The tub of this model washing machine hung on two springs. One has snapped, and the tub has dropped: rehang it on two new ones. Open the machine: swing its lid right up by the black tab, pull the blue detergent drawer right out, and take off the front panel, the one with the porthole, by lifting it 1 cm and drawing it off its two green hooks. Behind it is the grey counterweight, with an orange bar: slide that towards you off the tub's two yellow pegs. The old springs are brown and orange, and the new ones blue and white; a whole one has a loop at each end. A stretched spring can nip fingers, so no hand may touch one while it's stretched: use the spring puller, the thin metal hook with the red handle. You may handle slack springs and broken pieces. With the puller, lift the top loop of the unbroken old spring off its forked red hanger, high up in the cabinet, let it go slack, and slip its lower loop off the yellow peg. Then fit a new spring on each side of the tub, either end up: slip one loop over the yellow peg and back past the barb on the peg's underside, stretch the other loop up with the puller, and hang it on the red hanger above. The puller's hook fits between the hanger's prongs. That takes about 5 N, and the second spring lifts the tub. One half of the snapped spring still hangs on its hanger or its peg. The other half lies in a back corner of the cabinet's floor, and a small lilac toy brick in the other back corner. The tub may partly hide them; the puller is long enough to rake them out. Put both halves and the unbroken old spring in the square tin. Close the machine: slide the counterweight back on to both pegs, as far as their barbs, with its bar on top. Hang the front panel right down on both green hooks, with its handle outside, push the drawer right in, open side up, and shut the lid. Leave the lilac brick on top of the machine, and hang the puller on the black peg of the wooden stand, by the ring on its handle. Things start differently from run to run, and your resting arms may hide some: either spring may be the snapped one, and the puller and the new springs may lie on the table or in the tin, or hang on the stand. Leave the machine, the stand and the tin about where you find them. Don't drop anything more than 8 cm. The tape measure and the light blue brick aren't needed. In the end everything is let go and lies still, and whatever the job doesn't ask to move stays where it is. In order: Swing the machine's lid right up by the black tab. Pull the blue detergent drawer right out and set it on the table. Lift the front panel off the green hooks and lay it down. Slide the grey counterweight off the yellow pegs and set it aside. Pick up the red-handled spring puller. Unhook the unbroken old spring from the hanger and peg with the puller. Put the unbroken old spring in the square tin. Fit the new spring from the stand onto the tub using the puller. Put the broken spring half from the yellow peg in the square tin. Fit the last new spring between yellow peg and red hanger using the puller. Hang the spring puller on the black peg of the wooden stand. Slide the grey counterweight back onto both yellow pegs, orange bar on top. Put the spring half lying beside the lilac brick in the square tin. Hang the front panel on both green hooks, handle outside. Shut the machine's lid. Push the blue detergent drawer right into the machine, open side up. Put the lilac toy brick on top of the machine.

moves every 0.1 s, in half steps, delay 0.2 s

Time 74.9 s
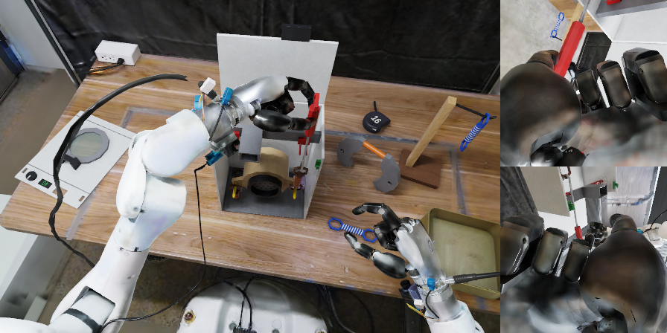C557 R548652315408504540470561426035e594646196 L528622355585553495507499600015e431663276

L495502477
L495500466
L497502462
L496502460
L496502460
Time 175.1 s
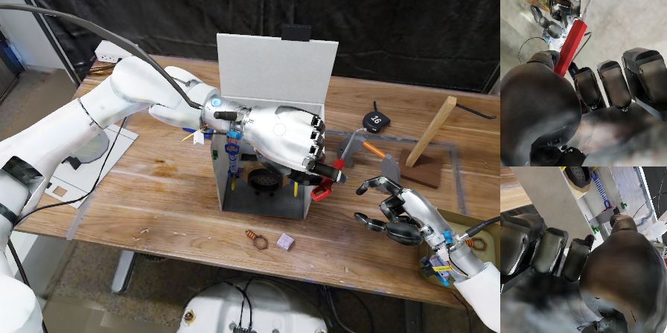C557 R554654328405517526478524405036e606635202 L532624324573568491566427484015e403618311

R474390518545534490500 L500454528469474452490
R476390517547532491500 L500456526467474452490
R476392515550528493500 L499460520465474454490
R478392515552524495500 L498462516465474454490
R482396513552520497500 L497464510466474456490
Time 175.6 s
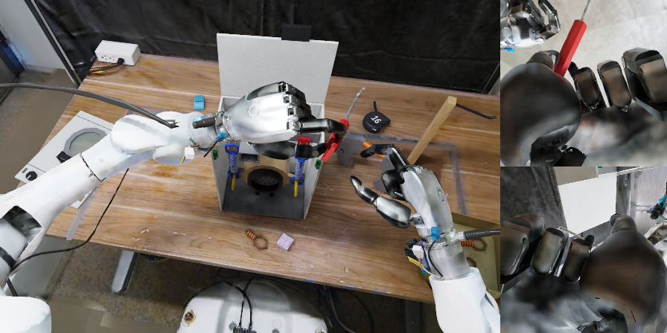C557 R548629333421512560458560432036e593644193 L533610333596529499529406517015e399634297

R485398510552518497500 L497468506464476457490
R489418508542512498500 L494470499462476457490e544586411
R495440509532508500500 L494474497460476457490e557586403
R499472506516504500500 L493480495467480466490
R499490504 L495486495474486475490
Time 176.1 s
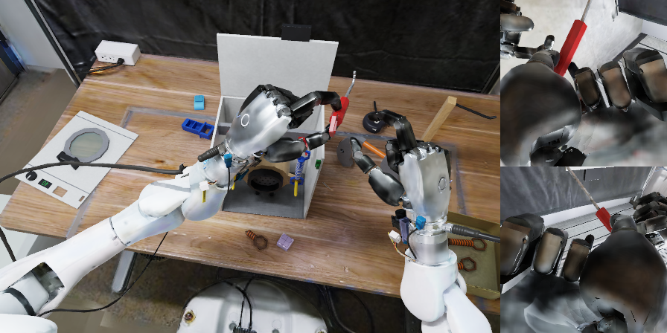C557 R545607335431488571453583469036e585655201 L532600336598494518486413547015e405652281

L497494494486494488490
L499500494495500495490
hold
hold
hold
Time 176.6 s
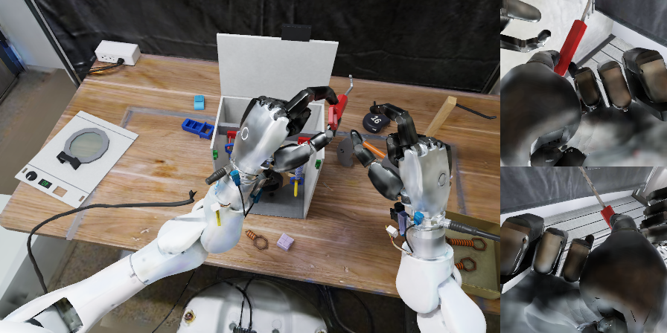C557 R544604336432485571453584473036e584657204 L531597336595483528469424557015e412661270

hold
R490498512
R479496523
R472492530
R468490531
R468492531
R470492528
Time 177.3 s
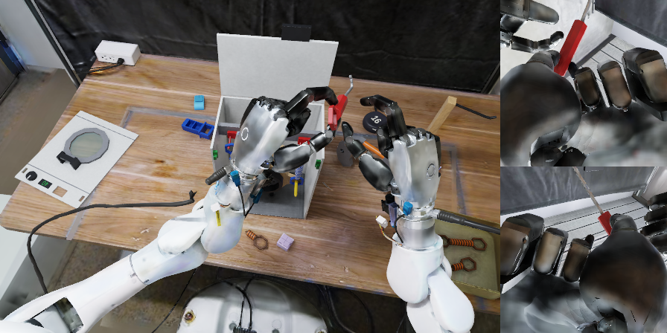C557 R540604341432485572453584474036e582659209 L531598336595483528469424557015e412661270

R482494517
R493496505
hold
hold
R502500502498500498463
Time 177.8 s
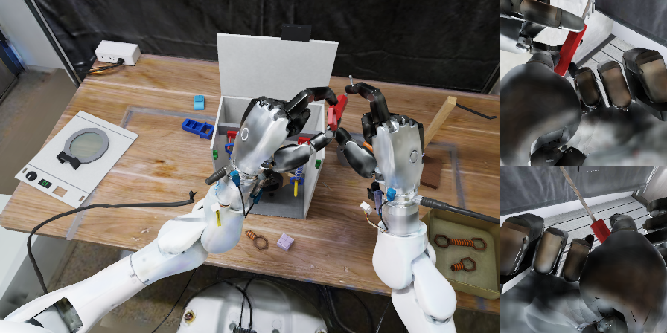C557 R536603345432484571453584474036e580662214 L531598336595483528469424557015e412661270

R500500502500498498463
R502498500500500500487
R502500500500500500487
R502500500500500500487
hold
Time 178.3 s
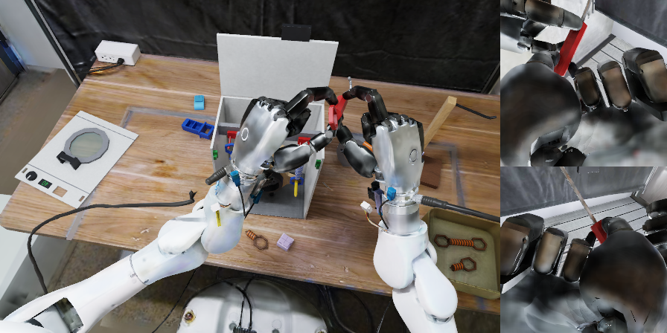C557 R536603345431485571454584473016e581662215 L531598336595483528469424557015e412661270

hold
hold
hold
L500500500500500502526
L500500500500500502526
L500500500500500500519
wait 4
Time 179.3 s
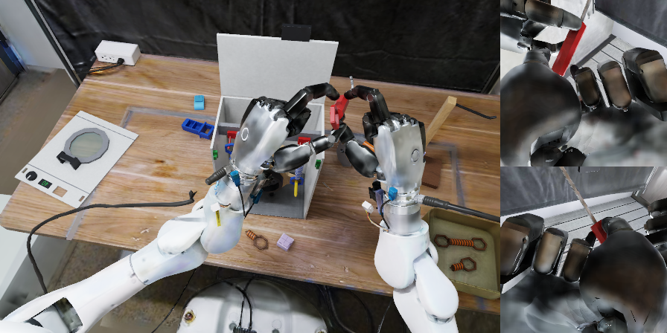C557 R536603345432485571453584473016e581661214 L531598336595483528470424557035e411660269

L477504493
L456508486
L429512482495500507500
L412512478488500514500
R519512505497502505490 L409522470478504529500
R540522511493502507490 L412534464467508539500e352362426
R571540518490504512490 L424554448469512541500e372342423
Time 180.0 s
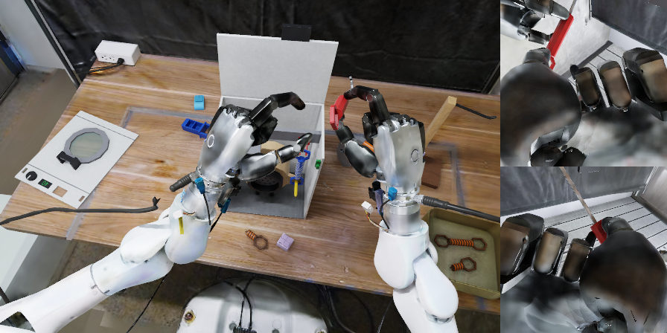C557 R536603345432485571453584473016e581661214 L517601333596492528475427563035e395651262

R592550523486506516490 L435570436475512536500
R605558526482508519490 L448590435480512529500
R604558524482508519490 L454600434479510525500
R606558519482508517490 L461610439481506521500e495472404
R606558519482508519490 L466606442484504518500e502488415
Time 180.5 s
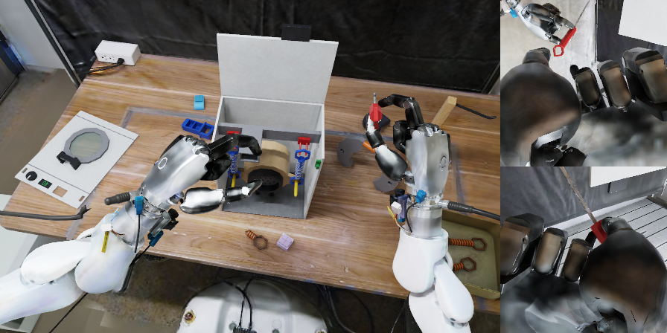C557 R555613350436484575441573466016e583660212 L501616320596524516502439580035e371622244

R607556515482506519490 L474606441488504514500
R607556515480506519490 L478606441490502512500
R609554513480506519490 L485608439489500510500
R607554511481506521490 L489608439491500509500
R608554509479508521490 L495606436493500507500e518522457
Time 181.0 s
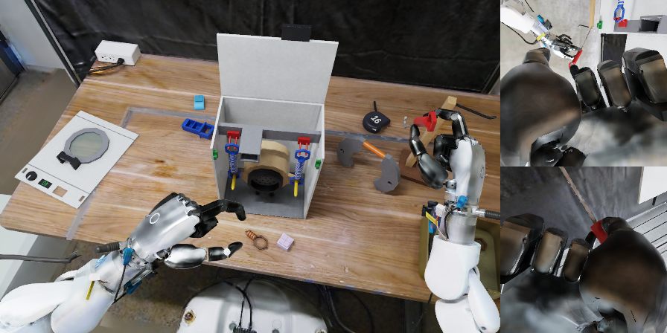C557 R584629355443486581427553458016e586657210 L494644303591539510513448584035e372619226

R608552509479508521490 L497608438495498507500e526532452
R608552509479506521490 L502604441497494505500
R609552511478506519490 L506602443499492504500
R609552513478508519490 L507584453498494502500
R607548513478508519490 L507564463498496502500
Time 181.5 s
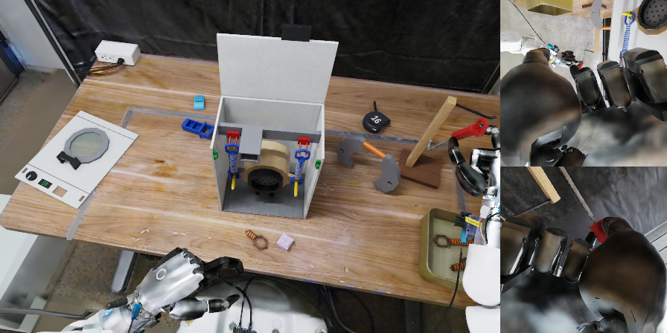C557 R607641358449491586417531454016e590655209 L493667290589545511515450585035e376623218

R605550518476508517490 L504532483e521518477
R606550519476510515490 L501512496e515512480
R601552528476510514490
R594554537473510510490
R577556556474512502490
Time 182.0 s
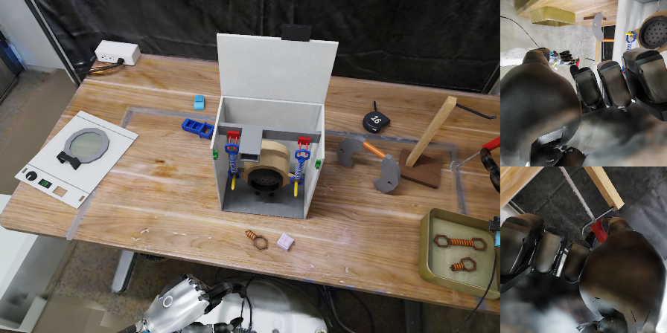C557 R632657362456502590411507455016e595652214 L495678284588546513514450586035e381628212

R558556571473512494490
R530546569479508491490
R513528561486506490490 Le508504487
R499510536495502493490 Le508504487
R496500517
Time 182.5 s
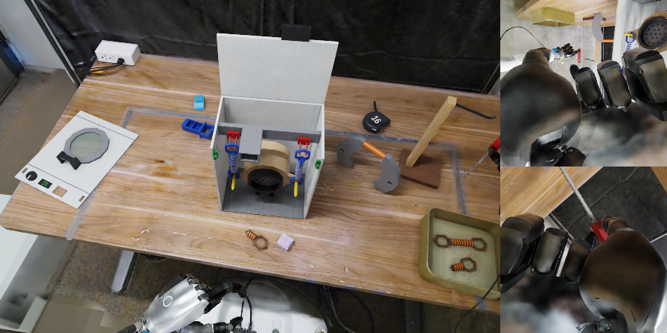C557 R648671375465524590407499464016e602650227 L494678284588546513514450586035e381628212

R501496504
R502496502
R500494502
R500494502
R500496502
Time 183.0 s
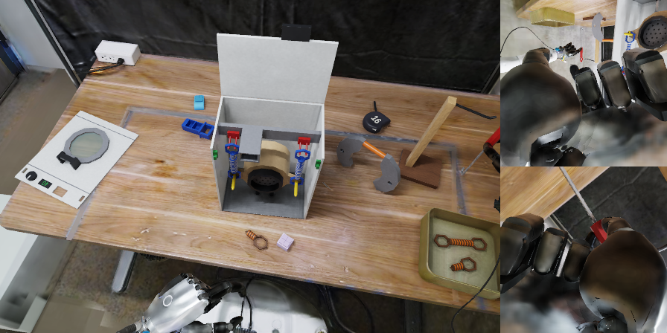C557 R647673378465526590407501464016e602650230 L494678284588546513514450586035e382628211

hold
hold
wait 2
R491500505498504500490
R479500511498506498490
R464498515
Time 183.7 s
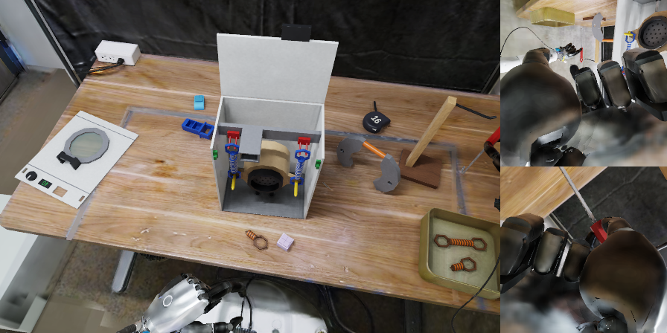C557 R648672378466526590406501465016e602650231 L494678284588546513514450586035e382628210

R460500516
R465506513
R471510512
R475514510
R477514509
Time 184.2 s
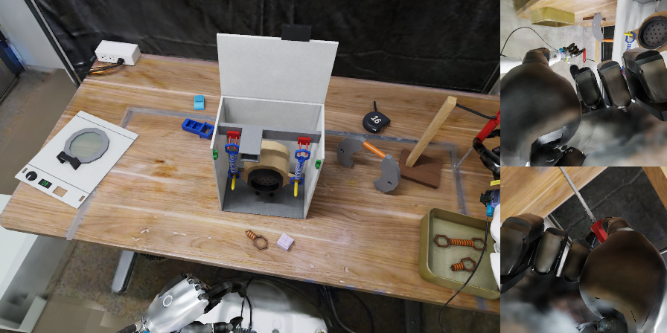C557 R641672381468527591406502467016e600651231 L494678284588546513514450586035e382628210

R485514506
R492514503
R498516500
R498518500
R498512500
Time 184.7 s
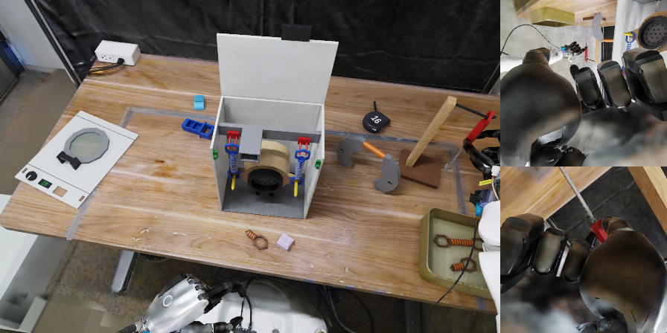C557 R638676383468527591406502466016e599652232 L494678284588546513514450586035e382628210

R500506500
hold
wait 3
R498502500500500502527
R500500500500500502527
R500500500500500500521
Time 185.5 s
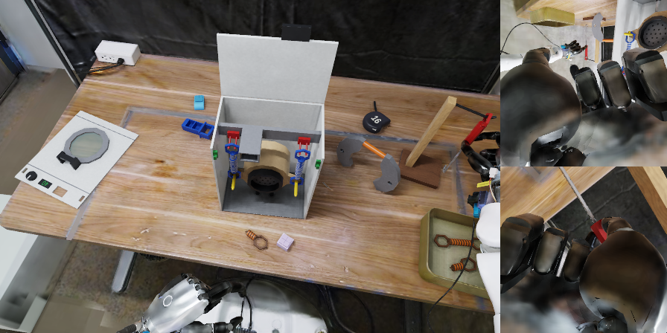C557 R638677383468527591406501466016e598653233 L494678284588546513514450586035e382628210

hold
hold
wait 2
R505496481
R513490464
R517488451
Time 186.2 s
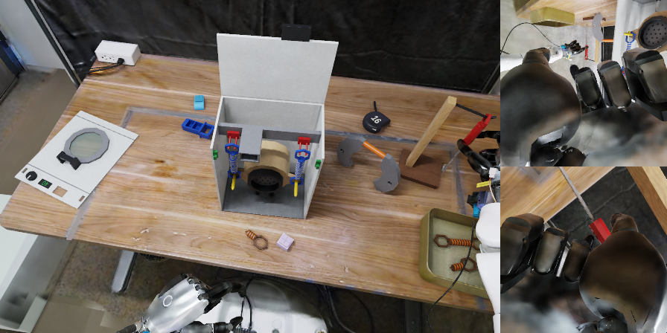C557 R638677382468526591406501466038e598652231 L494678284588546513514450586035e382628210

R517488449
R517486447
R518486443
R489488433499494478500
R457492423500488458500
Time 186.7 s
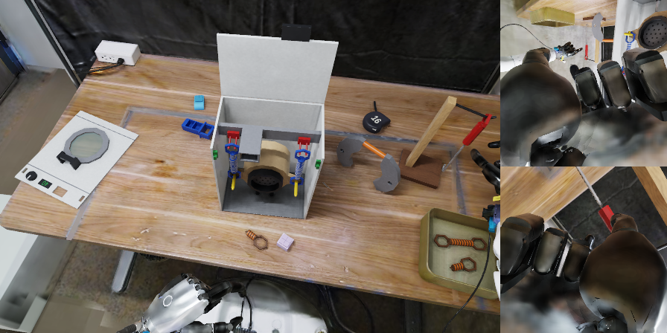C557 R641674371468526591406501467038e600651222 L494678284588546513514450586035e382628210

R414504437500488454500
R390514453498494456500
R371516474498496458500
R367518484499498462500
R366522497499498462500
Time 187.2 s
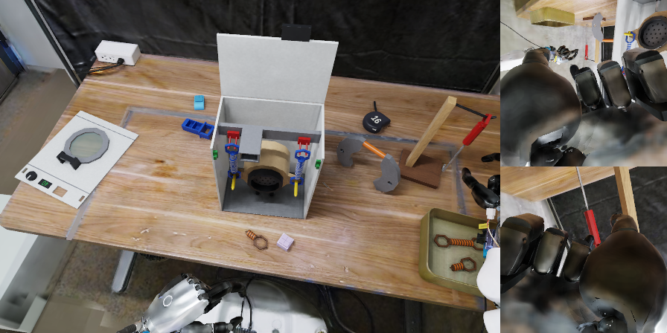C557 R624671358477537590416539462038e598648207 L494678284588546513514450586035e382628210

R363524505500498460500
R368528521502498457500
R372530534504498455500
R388538554503496451500
R401546570503496449500
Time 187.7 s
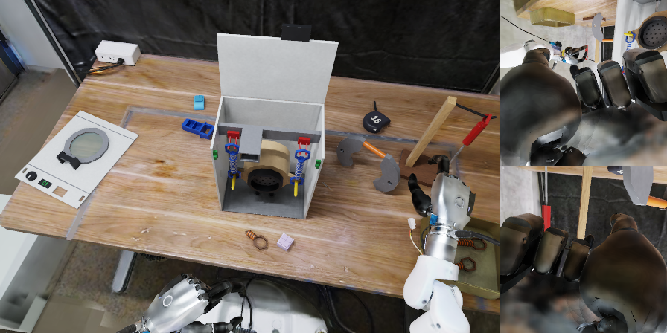C557 R598675359493542590435567464038e594652210 L494678284588546513514450586035e382628210

R435540568504496457500
R456532559504496469500
R484518532502498484500
R494506513
hold
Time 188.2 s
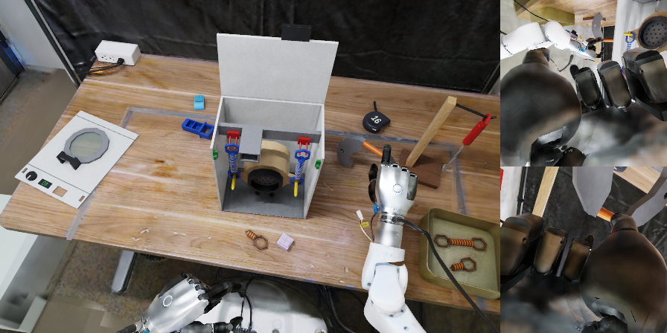C557 R581683373505539592464587465038e588660227 L494678284588546513514450586035e382628210

hold
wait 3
R500506512
R501510524
R501512534
R501512538500498502500
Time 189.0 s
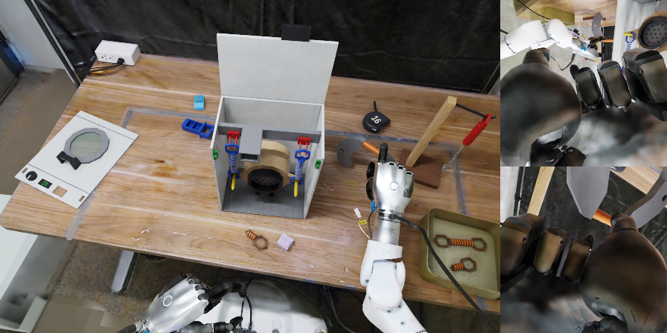C557 R581685375505539592466587465038e587660231 L494678284588546513514450586035e382628210

R501510536
R505508534
R501506520
R499502508
hold
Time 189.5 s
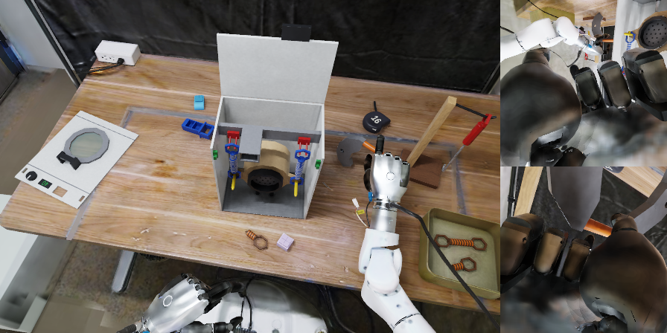C557 R581687383504539592465587464038e585661237 L494678284588546513514450586035e382628210

hold
R500500500500500500461
R500500500500500500461
R500500500500500500491
R500500500500500500491
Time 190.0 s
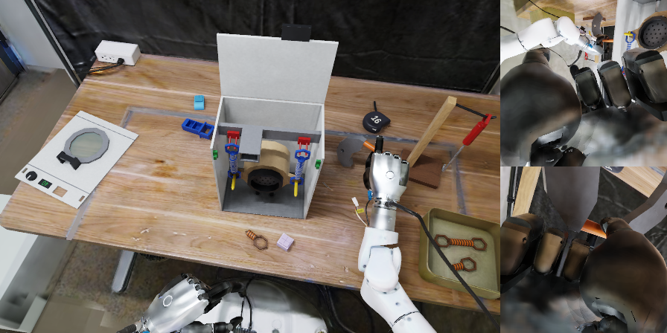C557 R581687383504539592465587464012e585661238 L494678284588546513514450586035e382628210

R500500500500500500491
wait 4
R500478498
R500456498
R502434473502496498491
R505426451502492498491
R507434418499488496491
R506440398497488496491
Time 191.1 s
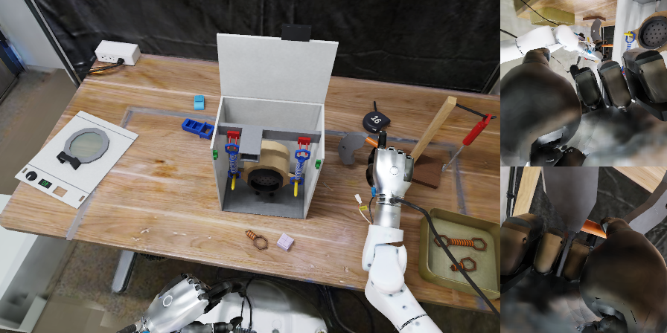C557 R581679380502540592466587463012e590658233 L494678284588546513514450586035e382628210

R496450387494486497491
R486452385494484497491
R474458385494484499491
R464466386494484499491
R446478390494484501491
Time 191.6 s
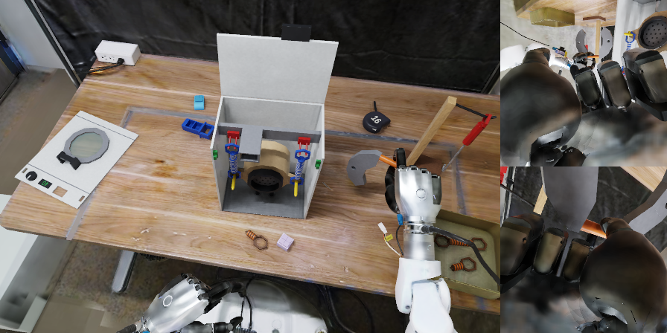C557 R580665354492543590473586456012e605641210 L494678284588546513514450586035e382628210

R435486396492484503491
R420496406493484507491
R409502416495484507491
R398514434495484509491
R392522447495484509491
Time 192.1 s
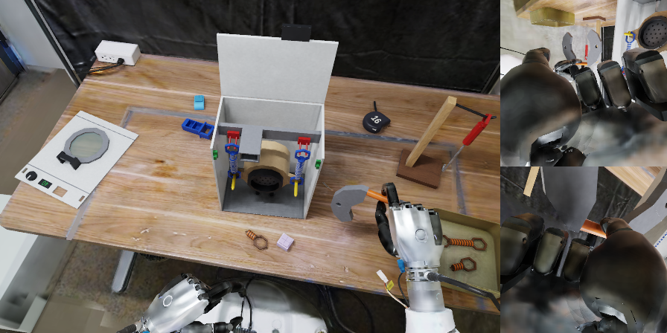C557 R566662332480547586476583449012e608628196 L494678284588546513514450586035e382628210

R384526468497484508491
R383526486499484508491e462562501
R384526510501484508491e456576516
R387526528503482508491
R394518553506480503491
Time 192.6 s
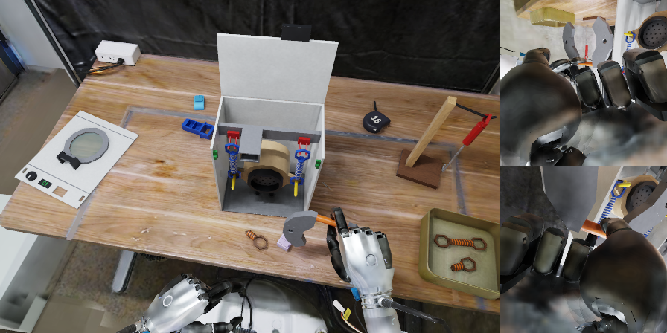C557 R539668323466548581479580444012e603634195 L494678284588546513514450586035e382628210

R401514568510480501491
R417504586514480498491
R427500597516478496491
R451494586515482494491
R468490571513488494491
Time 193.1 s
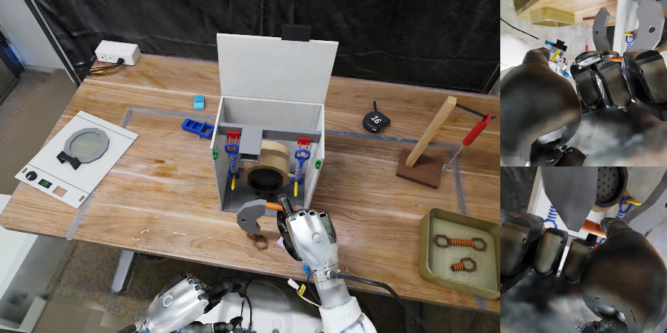C557 R513674339450542576489583446012e593652209 L494678284588546513514450586035e382628210

R483492539508494497491
R494492515
R498496500
hold
hold
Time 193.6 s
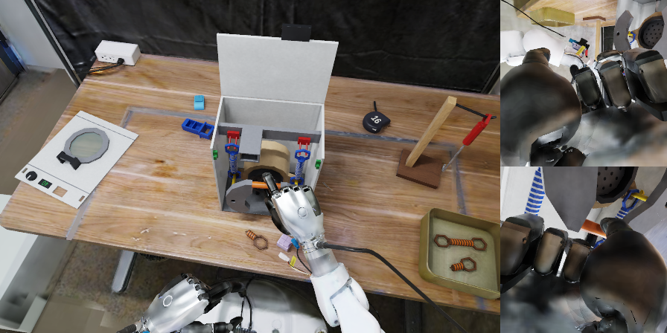C557 R509673348447540575494586450012e590657220 L494678284588546513514450586035e382628210

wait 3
R497498508502502502491
R492498517504504501491
R495498521
R501500520
R505500520
R503500520
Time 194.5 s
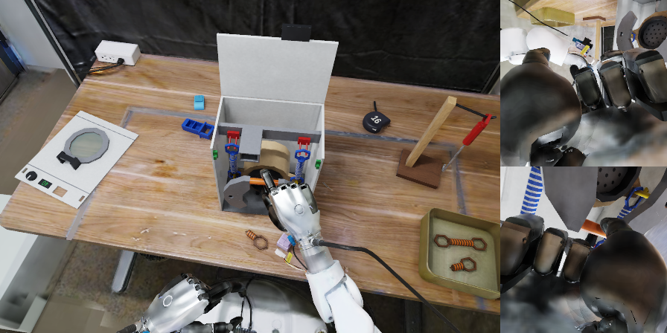C557 R507672350448538576493587452012e588659222 L494678284588546513514450586035e382628210

R503500522
R503500524
R503500524
R503498524
R504498516
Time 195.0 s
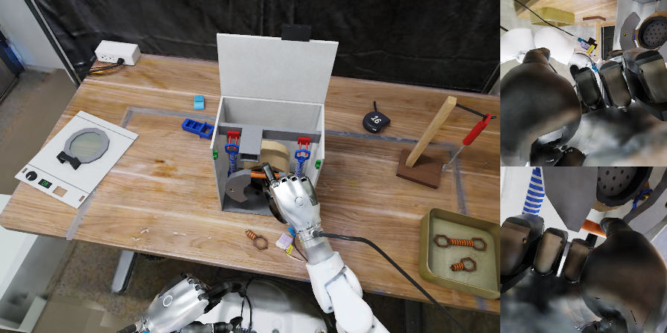C557 R508673355448538577493587452012e587660225 L494678284588546513514450586035e382628210

R503500508
R503500504
R503498504
R503498504
R503498504
R503498504
R503498504
R503498504
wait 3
R502502502500502500525 L482504515498494498500
R502506502500502500525 L462508530496488499500
R512498482500500500519 L432516550492482501500
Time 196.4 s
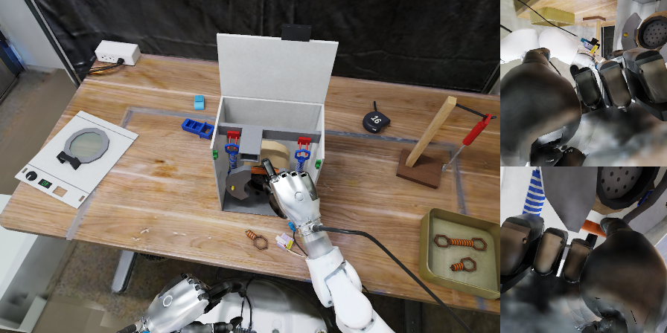C557 R508673357448538576493587452013e587660227 L494678284588546513513450586035e382628210

R517494461 L414518565490476501500
R524490444496498503500 L403522572490474501506e507492481
R525490436493498505500 L403522570490474499506e511498478
R519498423474498516500 L401522574488474500507
R512504413457498524500 L401522574488474502505
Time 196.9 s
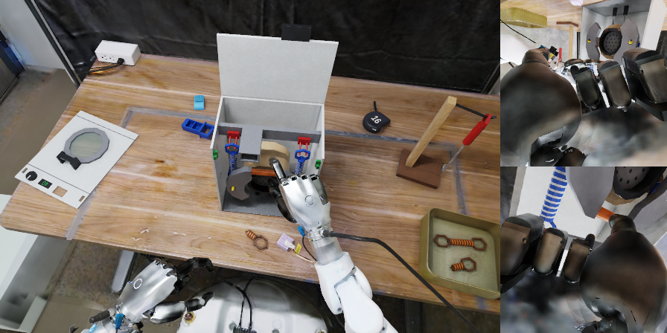C557 R513669352448536577491587452033e591657222 L476681298585547525496458591039e382626208

R503510409447496528500 L403522572490474501506
R499516409445496526500 L403522570490474501500e509508493
R497530420442498518500 L403522572488474502506e509512495
R494544428441498512500 L402518576490474499500
R483562450442500502500 L404516576490474501505
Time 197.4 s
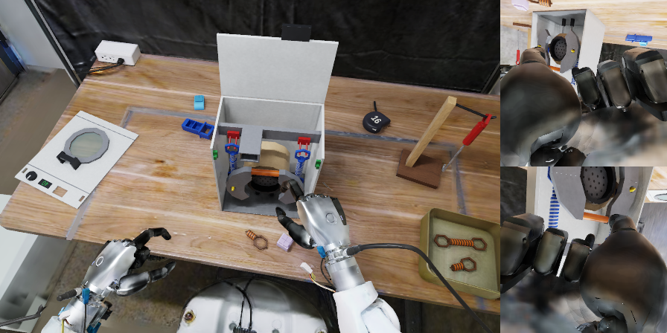C557 R517670335439552559475559423033e600646208 L452687316578550538475468592047e382626207

R475580469440502492500 L404518576490474501500
R459588498447510481500 L406516576490474499506
R448588519452514474500 L404518576490474499505
R423584529458522478500 L406516576490474501506e512528510
R418582538464526475500 L406516576490474501500e514530514
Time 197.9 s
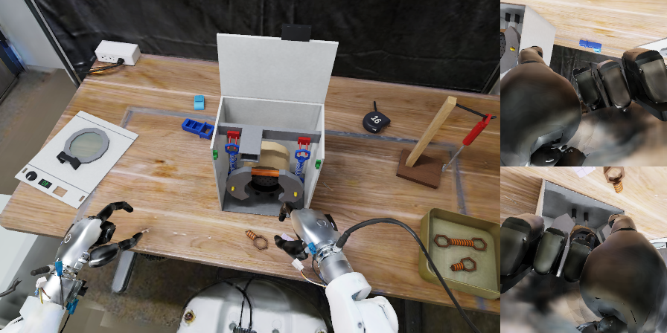C557 R516690329449580531470516406033e595651213 L428692334568554550454478586055e383629209

R421566525471522480500 L402512578490472499506
R436548521480516485500 L402512580490474499500
R467528509489508491500e418516507 L406512580490474499505
R485518496495502497500e456510476 L406510580492474501500
R498514488 L406510580492474501506
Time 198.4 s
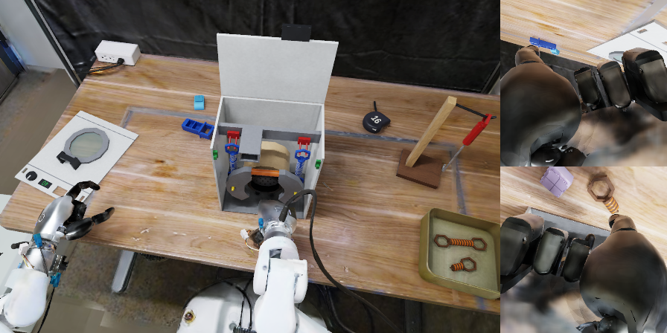C557 R504704337469593518452501412033e566668239 L405698352556559558435488575062e385635214

R498514486 L404510580490474499505e509538551
R497508490 L404510580490474499506e512538557
R497508490 L404506582492472499500
R497508492e487502480 L404508582492474499505
R499506494e485502478 L410510581490474499500
